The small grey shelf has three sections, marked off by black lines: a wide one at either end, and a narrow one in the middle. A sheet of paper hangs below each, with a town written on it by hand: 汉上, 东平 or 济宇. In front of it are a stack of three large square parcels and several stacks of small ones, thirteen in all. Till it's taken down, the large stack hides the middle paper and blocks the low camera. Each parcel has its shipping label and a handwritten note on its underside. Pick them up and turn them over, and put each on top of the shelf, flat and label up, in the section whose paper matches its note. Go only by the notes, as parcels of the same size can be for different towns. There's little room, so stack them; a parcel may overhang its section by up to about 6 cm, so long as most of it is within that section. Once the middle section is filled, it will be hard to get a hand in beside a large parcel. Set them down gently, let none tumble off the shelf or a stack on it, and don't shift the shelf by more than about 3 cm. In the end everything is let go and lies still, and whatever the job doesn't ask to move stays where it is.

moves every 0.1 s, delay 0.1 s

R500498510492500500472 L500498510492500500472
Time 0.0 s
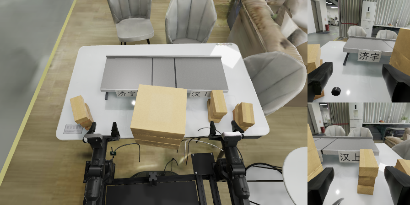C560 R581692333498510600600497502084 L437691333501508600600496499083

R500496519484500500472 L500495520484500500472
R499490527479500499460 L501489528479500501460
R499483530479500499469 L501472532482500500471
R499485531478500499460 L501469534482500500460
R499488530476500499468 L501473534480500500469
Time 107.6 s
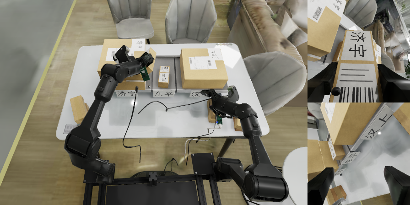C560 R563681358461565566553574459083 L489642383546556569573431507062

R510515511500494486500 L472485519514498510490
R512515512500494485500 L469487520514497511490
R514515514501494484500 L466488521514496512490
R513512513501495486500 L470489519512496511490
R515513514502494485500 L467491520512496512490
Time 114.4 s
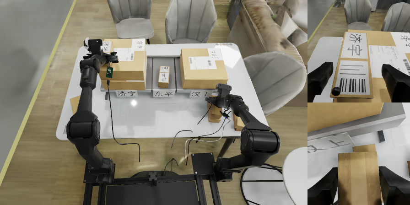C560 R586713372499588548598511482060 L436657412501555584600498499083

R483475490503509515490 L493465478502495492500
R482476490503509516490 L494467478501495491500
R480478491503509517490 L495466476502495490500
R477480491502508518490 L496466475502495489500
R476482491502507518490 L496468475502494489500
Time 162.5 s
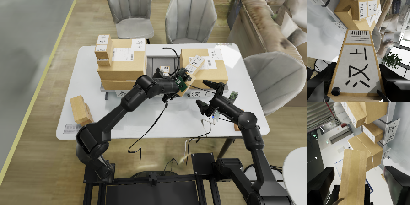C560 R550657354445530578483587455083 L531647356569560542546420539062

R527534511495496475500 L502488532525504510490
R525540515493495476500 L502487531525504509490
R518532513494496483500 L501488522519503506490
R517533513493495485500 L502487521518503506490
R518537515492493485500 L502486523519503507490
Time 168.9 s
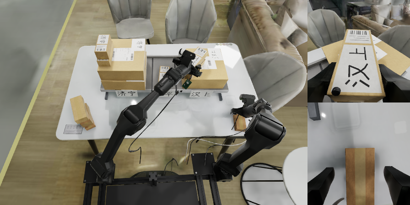C560 R625728359505595530599499488083 L550668407555542572580499439062

R503522504 L500510500
R502513503 L500503500
R501508502 L498503499
R500505501500502502462 L498502499500500500523
R500504501500502502462 L498502499500499501523
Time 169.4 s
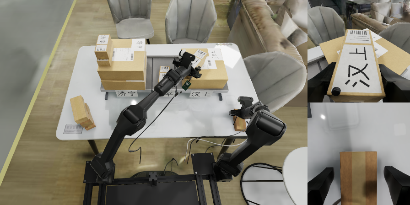C560 R626734361505595531599498488083 L551671407556543571579499439062

R500504500500502502476 L498501500500499501515
R500504500500502502490 L498499500
R500503500500502501490
R500503500500501501490
R500503500
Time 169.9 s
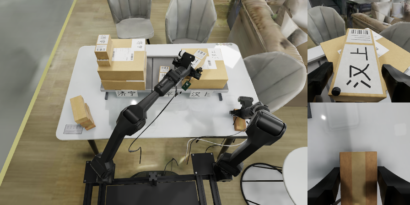C560 R626734361505595532599499488056 L550672407555543572580499439083

R500502500
hold
R499495500 L497497495
R499488500 L494491491
R487477503501504505490 L486476491499498496500
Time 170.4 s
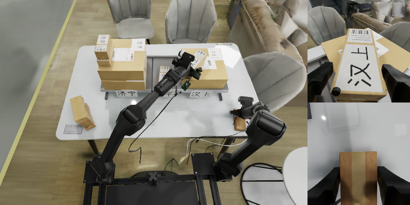C560 R626734361505595532599500487056 L549671407554543572580500440083

R474467505503507509490 L479464493498496492500
R467463507504507511490 L475459497497495489500
R465464507505507511490 L473461501496494488500
R468469506505507511490 L474469504496494488500
R467471505505507511490 L475472505495494487500
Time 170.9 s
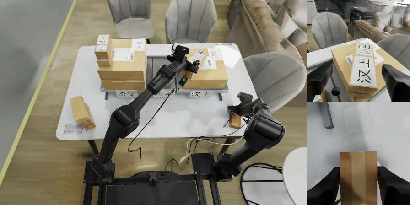C560 R617726362496594534596512476056 L541655405555538575583490444083

R465472504504506512490 L476471505496494486500
R462473503504506513490 L475470505495494486500
R472480501503504510490 L483480504496496490500
R471481500503504510490 L482479504497497490500
R468480500503504511490 L480476503497496488500
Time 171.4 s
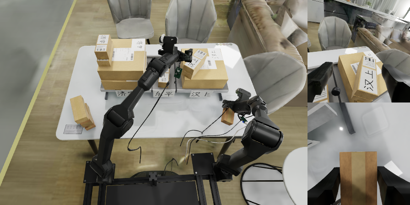C560 R606718365487591539591527468056 L531642407553532578585475453083

R462477501503505513490 L477471503497496486500
R470482500502504511490 L484478502498497489500
R470483500502504511490 L483477501498497489500
R468482500503504512490 L481476501497497488500
R463479501504505514490 L477472500497496486500
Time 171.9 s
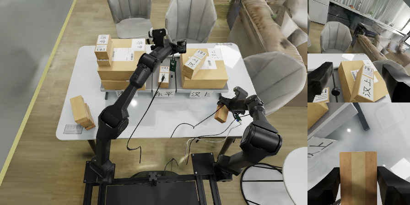C560 R597713366480588543584538462056 L523632407552526581583463458083

R471483500503503511490 L484479500498498489500
R470483500502504512490 L483478499498498488500
R466482499502504513490 L482478498497498487500
R463481499503505515490 L481477497497498487500
R458478500503506517490 L483480493494498486500
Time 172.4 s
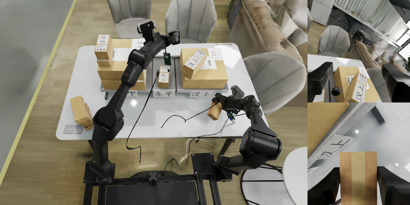C560 R586708367471583549574551456056 L514619405552519584577448464083

R455475500504507519490 L486485490492499486500
R464478500503505516490 L493494493492500489500
R464476500503506516490 L503508491489502491500
R463474501504507517490 L510521488485503493500
R468477500503505515490 L511525492486503495500
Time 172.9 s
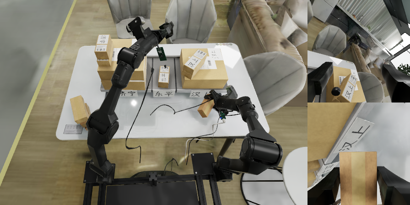C560 R572702367460575554557566451056 L507611399552516584569434471083

R469475500504505515490 L517533489483504497500
R469473500504505516490 L522539485481505498500
R470473500504505515490 L523540485482505499500
R467469498503506518490 L522541481480505497500
R465466497503506520490 L520540476478505496500
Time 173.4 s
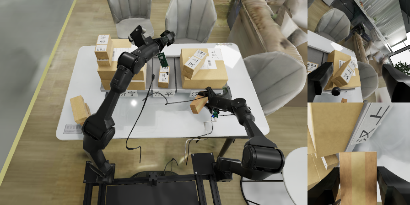C560 R561695368453565560540576449056 L510618390555530578565426483083

R472471497503505516490 L517534482481504497500
R472468496503505517490 L515530478480504495500
R470465495503505519490 L513529474478503493500
R476470496503503516490 L513527480482503494500
R475466495503503518490 L512525477481503493500
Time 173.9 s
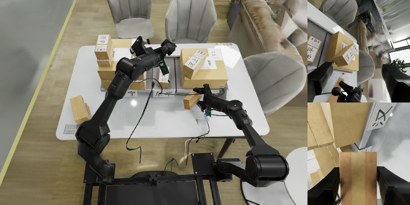C560 R550685367447553566518583448056 L511625378559541569558419499083

R474462494503504519490 L512525473479503492500
R478467495503503516490 L512524480481503494500
R479463494503503517490 L513524476479503493500
R478458493504503519490 L514527472477503493500
R482462493504502516490 L515527478480503495500
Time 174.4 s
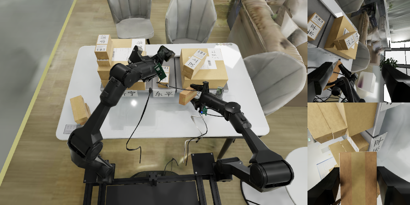C560 R544677367443542570500586448056 L511626368564546562549414513083

R482460492504501516490 L515527477479503495500
R484460492503501516490 L516528478480504496500
R483458491504501516490 L516530477479504496500
R487466493504499512490 L517527486483504498500
R489469493504499510490 L517526490485504499500
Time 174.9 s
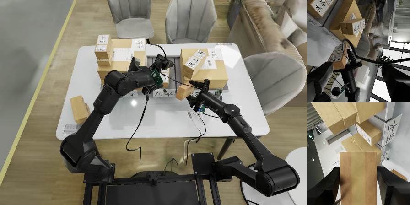C560 R539666365442529576478584451056 L511628354570550551539413531083

R489471492503498509490 L516526491485503500500
R489471492503498509490 L516527491485503500500
R489472491503497508490 L516526492485503500500
R490475492504497507490 L516526494487504500500
R490475492504497507490 L517526495487504501500
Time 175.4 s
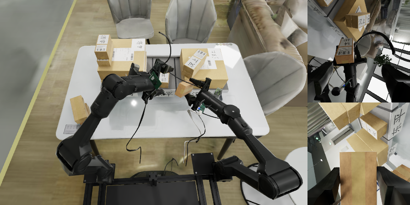C560 R537661364442524578468581451056 L510629349572552547536415539083

R491476492504497506490 L517525495487504501500
R491476492504496506490 L517525495487504501500
R491477492504496505490 L517525497488504502500
R491479493504496504490 L517524500490504502500
R491481493505496503490 L517524502491503503500
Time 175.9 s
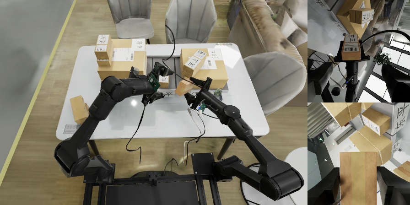C560 R536658364442521578463579451056 L511630345573553543534417543083

R492482493505496502490 L517523503491503503500
R492483493505495501490 L517523504491503503500
R493484493505495501490 L516523506492503503500
R492485493504495501490 L514520506493503503500
R492487493504495500490 L511516504495502502500
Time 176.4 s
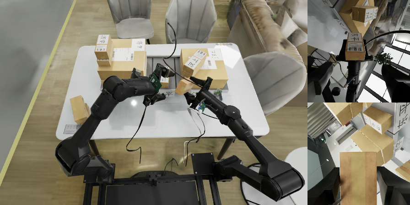C560 R536656364442519579461579452056 L512633345573555540535419547083

R493491495503496500490 L506509502497501501500
R496496496501497500490 L502503500
R498499498
hold
hold
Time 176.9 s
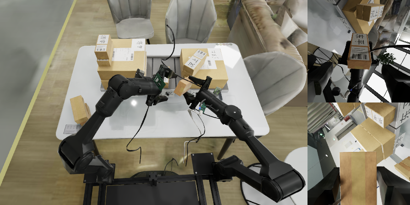C560 R534653362438517577463580453056 L515636346573557537537421549083

hold
hold
hold
hold
hold
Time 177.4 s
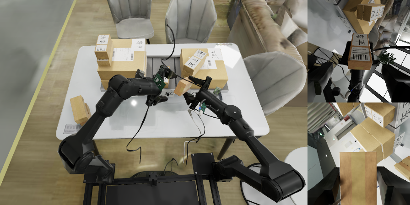C560 R534653362438517576463580452056 L515636346573558537537421549083

L507502504500503498500
L514506508500506497500
L521511512499507497500
L523514515499506497500
L521514514499504497500
L517510512
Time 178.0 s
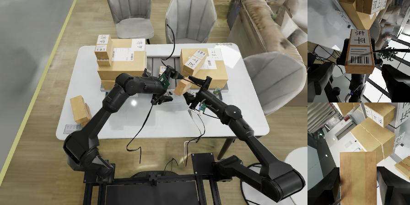C560 R534653362438517577463580452056 L521640348577556529540421547083

L513507509
L510504507
L509502504
L508502502
L508501502
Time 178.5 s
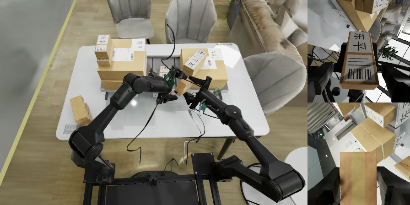C560 R534653362438517577463580452056 L526644351578555528539421547083

L507501502
L507501503
L504499502501499499462
L501497501501499499462
L499496500501499499476
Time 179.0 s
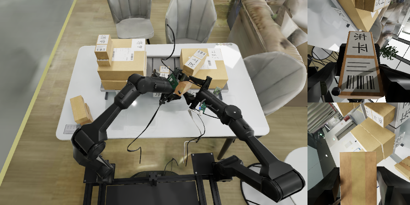C560 R534653362438517577463580453056 L530646352579555528539421547063

L498498499500500500490
L498498499500500500490
L498498499500500500490
L498498499
L498498499
L498498499
L498498499
L498498499
L498498499
L498498499
L499499499
L499499499
L499499499
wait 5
R500500501500500500529
R500500501500500500529
R504499496501500500520
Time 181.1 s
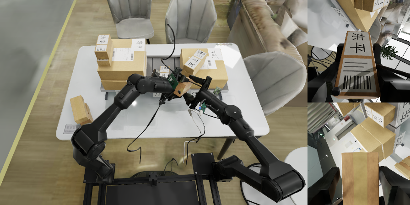C560 R534653362438516577462580453072 L529646352579555528539421547056

R507499490 L501498503
R511497482501497498500 L501502508504498502490
R513497475501496495500 L499507511506497505490
R512496474501494492500 L497515518511496511490
R509498475500493490500 L496520523515496515490
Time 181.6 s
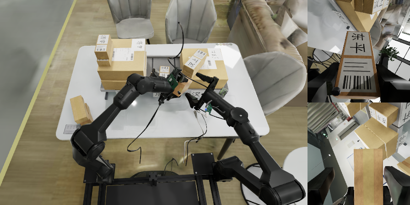C560 R540649358439514578461580455083 L528646353576557531541421545056

R505496479500492488500 L496521526517496517490
R503491482500492486500 L496521529519496517490
R503487483500493486500 L495520530519496518490
R505486484499494486500 L494519531520496518490
R504491490499496490500 L492520532520496519490
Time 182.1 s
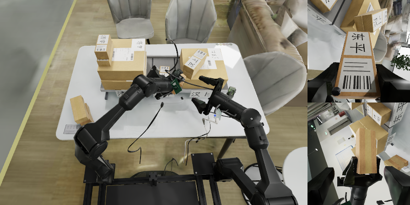C560 R542643349433524571480586453083 L524654362561565546558424530056

R503497496499498494500 L491520532521496519490
R503501501499500497500 L491518533521497520490
R503501503 L491516533522497521490
R503499504 L491513533522498521490
R503499504500501499500 L491511534523499521490
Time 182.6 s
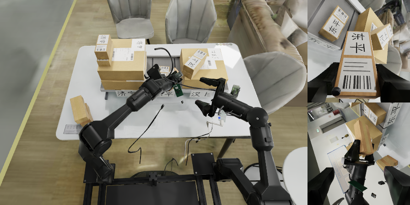C560 R543641345433530567490587451083 L520661372542565563574435517056

R503498504 L492509535523499521490
R503499504 L493508535523500522490
R502499505499502500500 L494507535523501522490
R502499505499502500500 L494506535523501523490
R502498505500501499500 L493506535523501524490
